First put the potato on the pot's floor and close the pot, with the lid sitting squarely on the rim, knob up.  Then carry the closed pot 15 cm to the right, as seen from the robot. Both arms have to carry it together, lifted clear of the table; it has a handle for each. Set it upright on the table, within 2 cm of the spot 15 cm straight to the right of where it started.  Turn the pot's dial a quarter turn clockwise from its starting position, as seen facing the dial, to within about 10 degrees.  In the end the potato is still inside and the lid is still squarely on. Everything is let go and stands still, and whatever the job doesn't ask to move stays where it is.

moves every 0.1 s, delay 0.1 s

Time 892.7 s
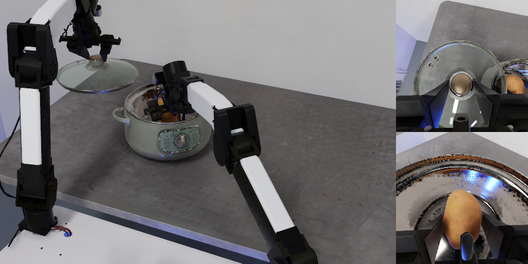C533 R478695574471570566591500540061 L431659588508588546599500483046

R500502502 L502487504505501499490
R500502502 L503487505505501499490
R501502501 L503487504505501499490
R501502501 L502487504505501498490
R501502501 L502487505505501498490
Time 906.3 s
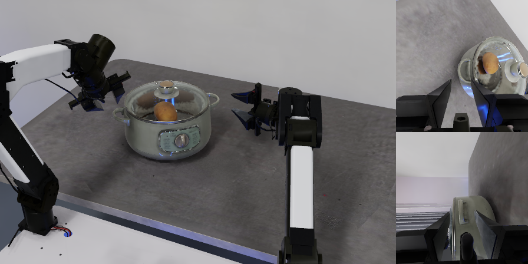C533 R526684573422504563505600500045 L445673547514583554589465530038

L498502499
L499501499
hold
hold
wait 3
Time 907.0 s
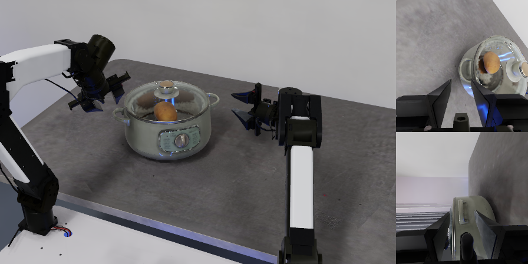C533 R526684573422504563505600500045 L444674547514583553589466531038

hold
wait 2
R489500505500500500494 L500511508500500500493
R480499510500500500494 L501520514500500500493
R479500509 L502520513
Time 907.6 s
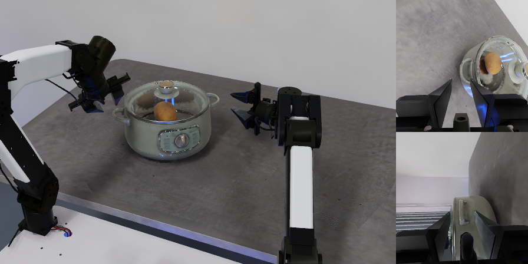C533 R525684574422503562505600501042 L444676548513584553589467532034

R483501509499501500494 L504515512
R489501511499502500494 L505513511
R490501511 L505513510
R490502508 L504510508
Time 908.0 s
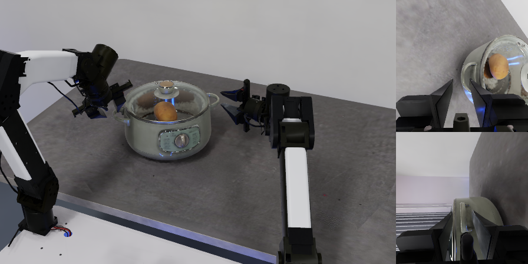C533 R518683577422504562505600501035 L445683552512584553589467532032

R492502506 L503508506
R494502505 L503507505
R494501505 L503507505
R494501505 L503507505
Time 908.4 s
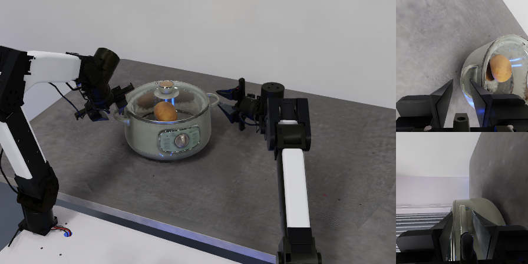C533 R515684580422504562505600500035 L445686554512584553589467532032

R493501506 L503507505
R495502504 L503505503
R498502502500500500466 L502502501500502500468
R500501501500500500466 L502501500500502500468
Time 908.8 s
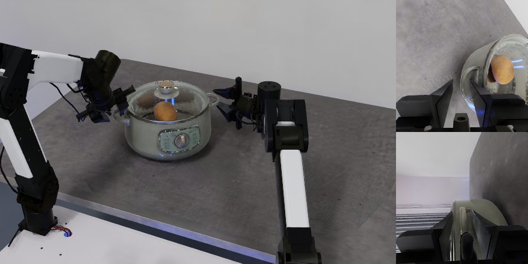C533 R513684581422504562505600500028 L445688555512584553589467532025

R500501501500501500480 L502501500500502500482
R500499501500501500490 L500502499500501501491
R500499501500501500490 L500502499500501501491
R500499500500500500490 L499502500500501501491
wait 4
R500490501 L500494500
R500481501 L500486500
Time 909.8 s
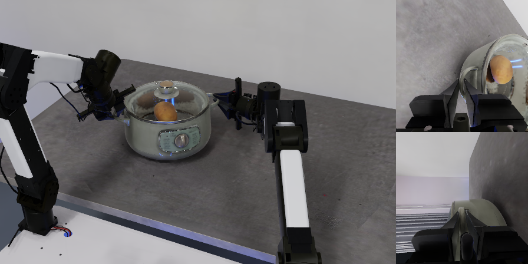C533 R513684581422504562505600500012 L446688556513584553589466531009

R500465500 L500474499
R502449501 L501462500
R515438499504502501490 L512455501504501499491
R527428498509503501490 L525451502507501498492
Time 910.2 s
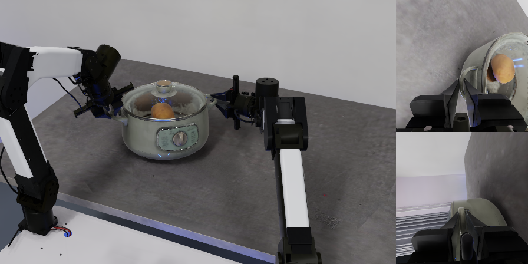C533 R511684579420511559506599490012 L445684552510588546590472534009

R539433494512504501490 L537459501509501497492
R544446492512504501490 L542471498509501496492
R540459491511503501490 L539482496507500497492
R539464492510503501490 L537484494506500498492
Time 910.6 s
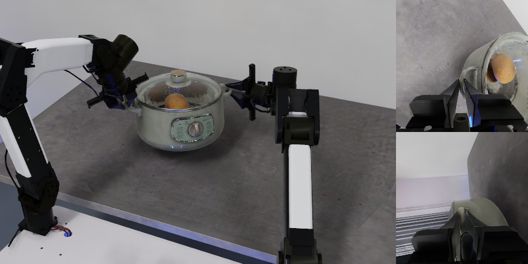C533 R523675576420511560505599490012 L456677549511587548590471533009

R540460491512503501490 L538481495507500498492
R540457492513503500490 L537480496508500497492
R540461492512503500490 L538484496507500497491
R540468491512503499490 L538488495506499497491
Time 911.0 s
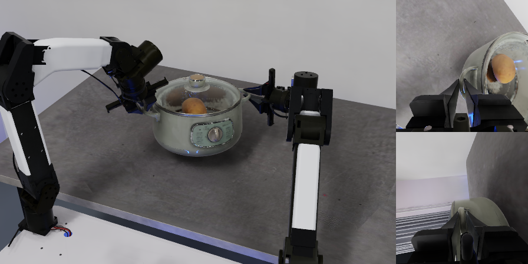C533 R534675572420510559504599489012 L467677545510587548590472532009

R536471492511503499490 L534490495506499497491
R525482495511503499490 L522499498506499497491
R515490499512503498490 L513503502506499498492
R511495502512503498490 L508506505506499498491
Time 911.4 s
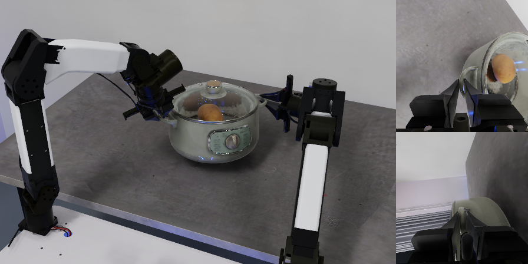C533 R546678567420508560502599490012 L478681541511587548590471531009

R509489503510502498490 L507498506506498498492
R508486504510502498490 L506494507507499497492
R507484504511503497490 L506493509508499496492
R507488504511503497490 L505495509507499496492
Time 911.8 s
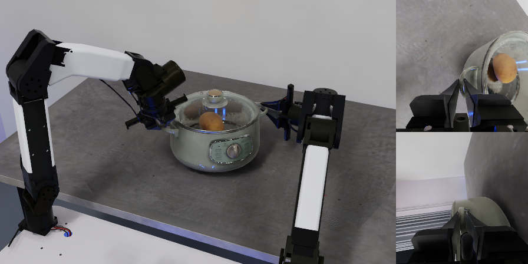C533 R547683566420507560502600491012 L479687540510587548591472531009

R506491504509503498490 L504494508506499497492
R505494504507502498490 L504496507505498497492
R505496503506502498490 L504497505504498497492
R504498503505502499490 L503499505503498497492
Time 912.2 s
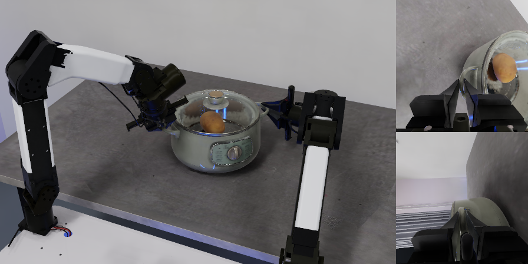C533 R547684567421505561503600496012 L480688541511586551591471530009

R504500503504502499490 L503501505503498497492
R503501503503502499490 L503504504502499497492
R502500502503501499490 L502504504
R502500502503501499490 L502504504
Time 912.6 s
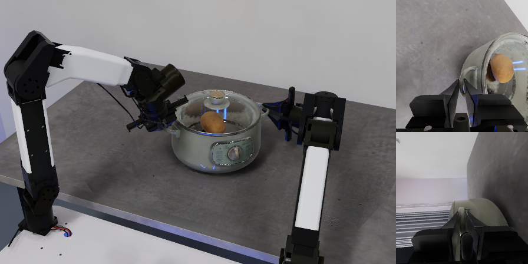C533 R548684567421504561503600498012 L480687541513584553590468529009

R502500502503502499490 L502504503
R502500502 L502504502
R502500502 L501504502
R502500502 L501504502
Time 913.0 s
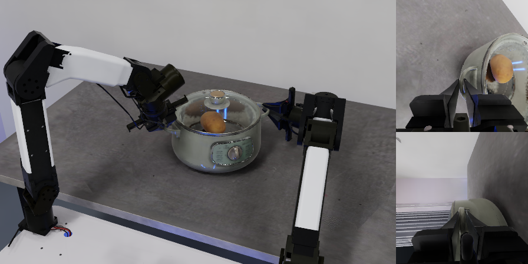C533 R548684567421503562504600499012 L480687541513584553590467529009

R502500502 L502504502
R502499502 L502504502
R502499502 L501504502
R501500502 L501504502
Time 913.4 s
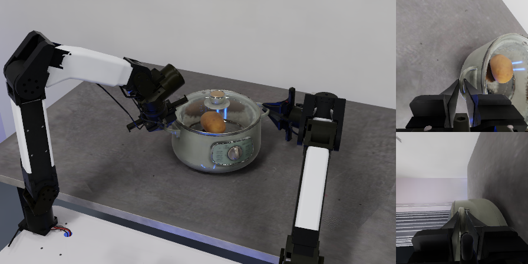C533 R548684567421503562504600500012 L480687541513584553590467529009

R501500502 L502504502
R502499502 L502504502
R501500502 L501504502
R501500502 L501504502
R502499502501501499540 L502504502500498499519
R501500502500501499540 L502504502500498499519
R500500501500500500540 L501503501499499500515
R499501499499499501525
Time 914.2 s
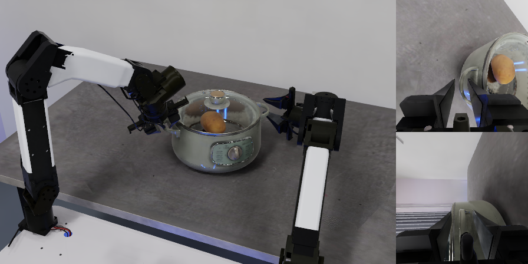C533 R548684568423503563505600501039 L481689542513584553590468529025

R499500499499499501511
hold
hold
hold
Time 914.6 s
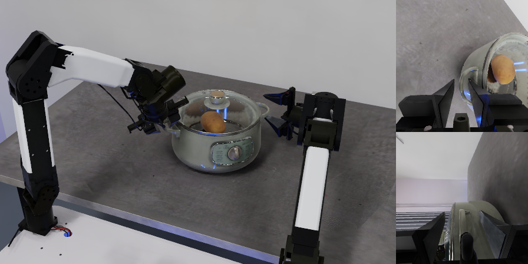C533 R549684568423503563505600502063 L480689542513584553590468529027

hold
R511500489 L499495496
R522500480 L498489492
R524497478 L498487492
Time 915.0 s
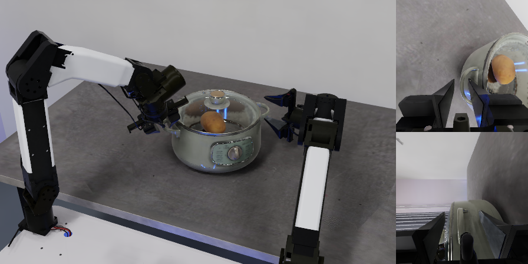C533 R550686566423504563504600499063 L480688541512584552590468530027

R519491475505500494500 L497481489
R509491469508499488500 L493477486
R504492466511499483496 L486474485
R501494467512500481500 L479476487
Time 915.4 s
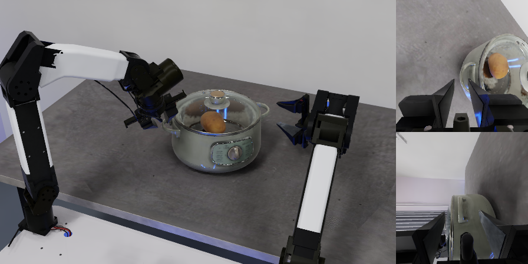C533 R557684556424507564512599503063 L479681537513584552590467530027

R498495467513500480494 L474480490
R499495468513501479500 L471482491
R500495469513501479495 L480491494
R499496470513501479500 L491498497
